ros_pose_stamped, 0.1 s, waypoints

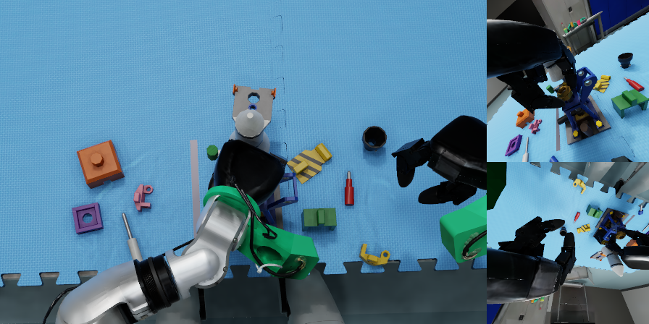R 285 -210 190, -14 34 -93, 67 72 17, 20, tips -2 69 133, -2 97 131, -43 38 56. L 312 -3 113, 12 13 -98, -71 70 1, 29, tips 10 -68 133, 8 -102 134, -37 -38 67. Camera 79 29 1040, 29 -2 -96, -7 -100 0
right_pose: {position: {x: 0.2851, y: -0.2097, z: 0.1905}, orientation: {x: -0.346, y: -0.919, z: -0.138, w: 0.127}}
right_gripper: {position: 0.0202}
right_thumb: {thumb_x: -0.0022, thumb_y: 0.0692, thumb_z: 0.1330}
right_index: {index_x: -0.0025, index_y: 0.0966, index_z: 0.1313}
right_middle: {middle_x: -0.0429, middle_y: 0.0384, middle_z: 0.0562}
left_pose: {position: {x: 0.3118, y: -0.0031, z: 0.1128}, orientation: {x: -0.385, y: 0.919, z: 0.038, w: 0.082}}
left_gripper: {position: 0.0291}
left_thumb: {thumb_x: 0.0099, thumb_y: -0.0683, thumb_z: 0.1331}
left_index: {index_x: 0.0084, index_y: -0.1018, index_z: 0.1341}
left_middle: {middle_x: -0.0375, middle_y: -0.0376, middle_z: 0.0667}

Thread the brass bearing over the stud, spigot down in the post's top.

right_pose: {position: {x: 0.2850, y: -0.2100, z: 0.1907}, orientation: {x: -0.344, y: -0.919, z: -0.140, w: 0.135}}
right_gripper: {position: 0.0263}
right_thumb: {thumb_x: -0.0021, thumb_y: 0.0706, thumb_z: 0.1326}
right_index: {index_x: -0.0021, index_y: 0.0950, index_z: 0.1308}
left_pose: {position: {x: 0.3110, y: -0.0021, z: 0.1085}, orientation: {x: -0.384, y: 0.919, z: 0.041, w: 0.079}}
left_gripper: {position: 0.0000}
left_thumb: {thumb_x: 0.0099, thumb_y: -0.0684, thumb_z: 0.1330}
left_index: {index_x: 0.0083, index_y: -0.1020, index_z: 0.1341}
